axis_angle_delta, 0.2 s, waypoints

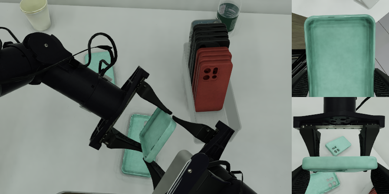R 198 -43 243, 69 61 -39, 72 -51 47, 73. L 240 -21 204, -20 -81 -56, 72 -51 48, 73. Camera 20 -28 691, 50 4 -86, 8 -100 0

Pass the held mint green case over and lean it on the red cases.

right gripper: 6.3
left position: 0.0 0.0 0.0; rotation: -0.24 0.88 0.41 0.1; gripper: 6.3
